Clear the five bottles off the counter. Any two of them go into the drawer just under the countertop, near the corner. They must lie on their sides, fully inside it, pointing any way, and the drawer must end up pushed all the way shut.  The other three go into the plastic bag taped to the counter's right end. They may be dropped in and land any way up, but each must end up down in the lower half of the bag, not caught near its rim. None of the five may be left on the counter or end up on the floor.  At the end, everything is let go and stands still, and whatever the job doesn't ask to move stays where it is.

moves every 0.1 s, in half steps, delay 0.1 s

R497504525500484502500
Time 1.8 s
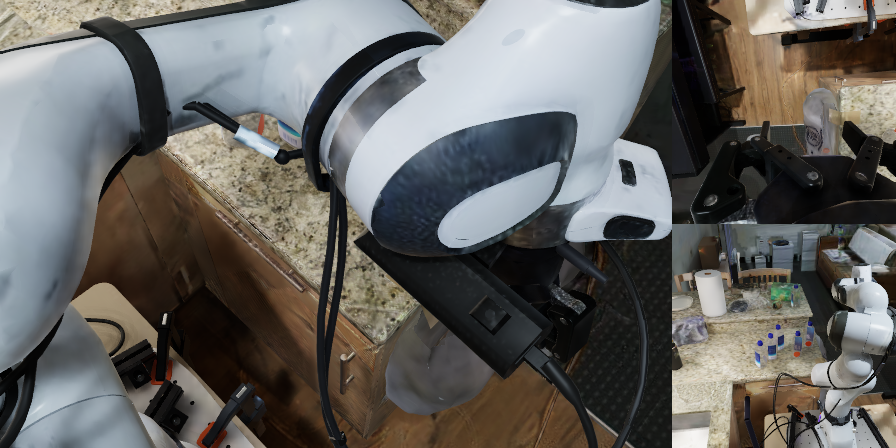C560 R535641305507599488436513576087e423562261

R494506549500468502500
R493508571501454504500
R493510584503448506500
R493512586503446506500
R495510585503444506500
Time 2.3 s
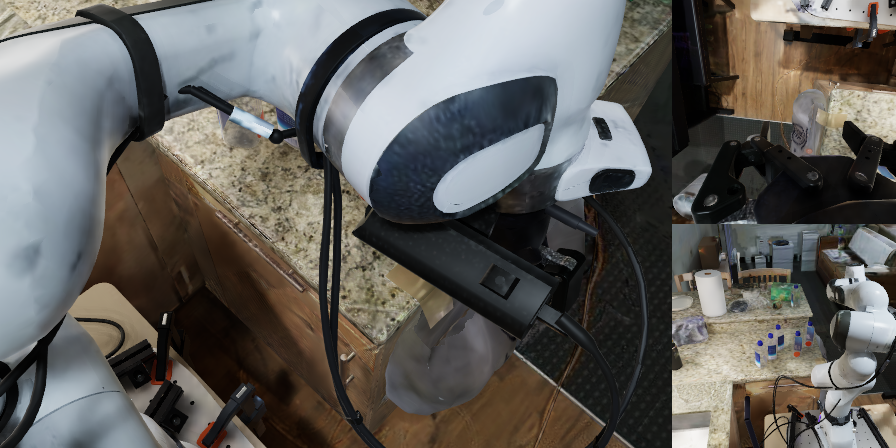C560 R534643314508599490422513561087e426561260

R495510585501444506500
R495508587501444508500
R494510590501444508500
R494512592503444508500
R492514592503444508500
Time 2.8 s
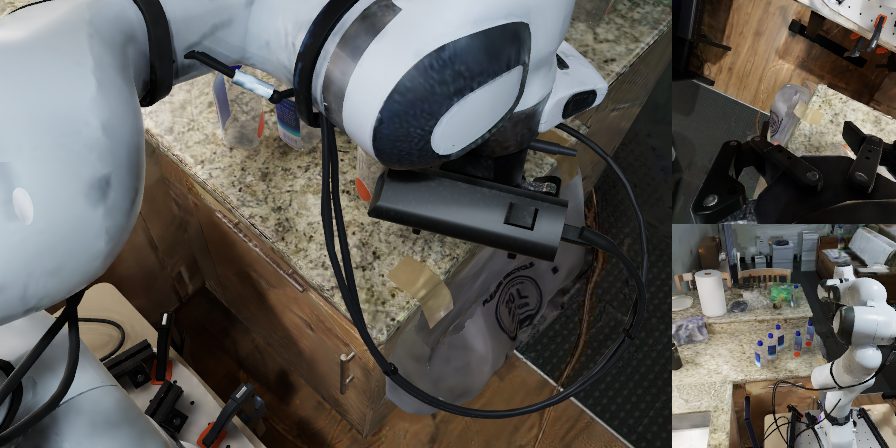C560 R532645328508599492406510534087e432560261

R490516592503444508500
R488518594501444506500
R489520596501444506500
R487524597501444506500
R485526599501444508500
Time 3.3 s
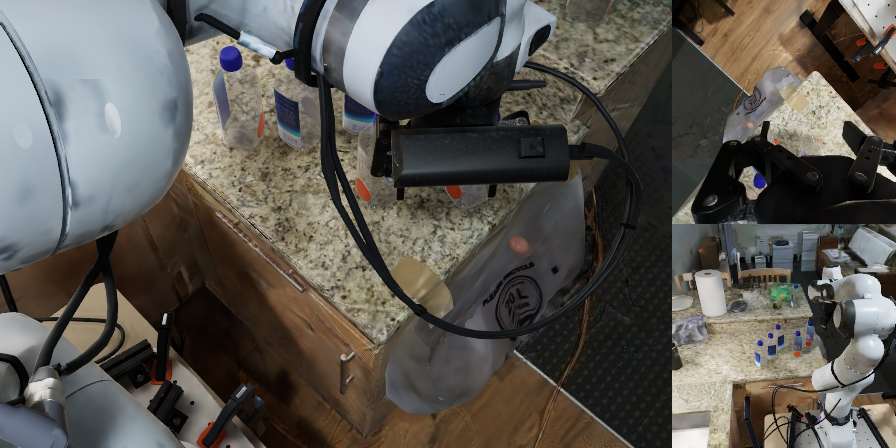C560 R529649344507600495400507500087e439558266

R483528599501444508500
R481530599501446508500
R488522574503460506500
R486522575503462504500
R484524577503458504500
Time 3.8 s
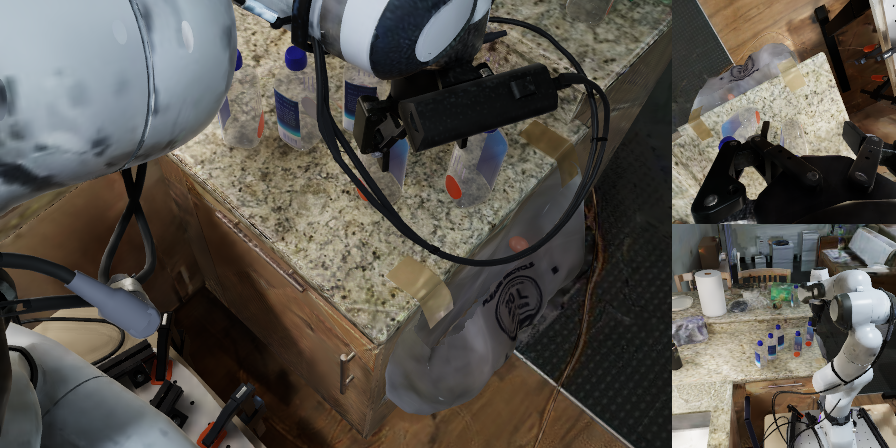C560 R524655361504600497406503466087e447556275

R485520567503464504500
R481526573501464506500
R481528573501464506500
R481528573501464506500
R489520556501474504500
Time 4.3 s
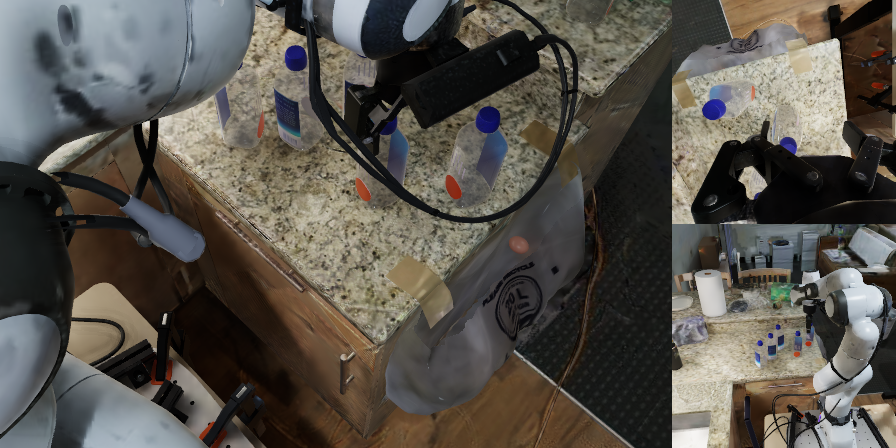C560 R520660372503600499416501446087e451556281

R490518550501478504500
R492514543503480504500
R491512541503482504500
R491510538503484504500
R492508533502486502500
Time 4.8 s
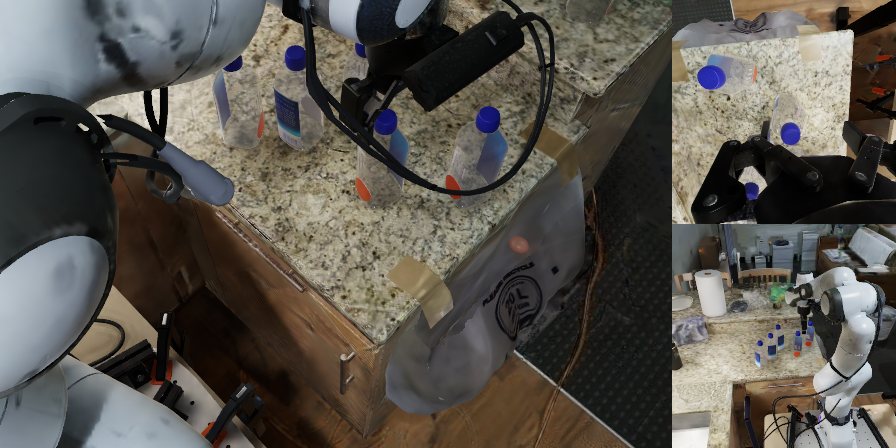C560 R518664379501600498423500436087e453557287

R494506531502486502500
R494506529502488502500
R494506529503488504500
R494508529503488504500
R495506525503492504500
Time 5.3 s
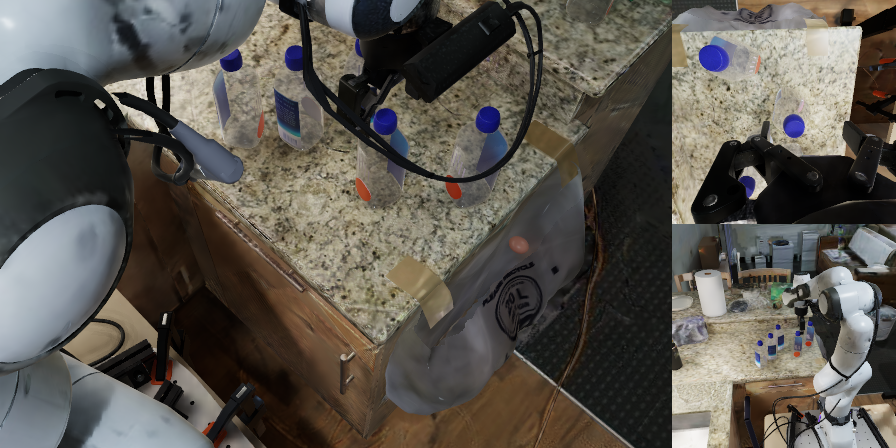C560 R516666383501600499428500430087e454557290

R499502520502494502500
R498500516
R500498512
R499498510
R499498510
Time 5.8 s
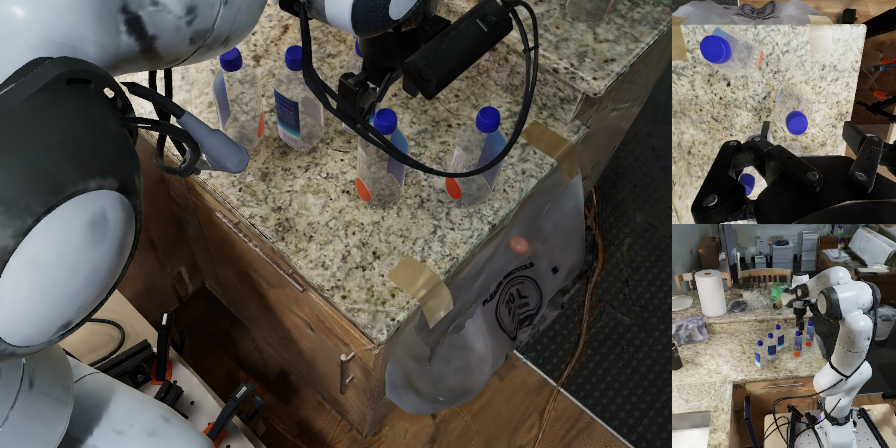C560 R516667385501600499430500429087e455557291

R499498510
R499500508
R501500504
hold
hold
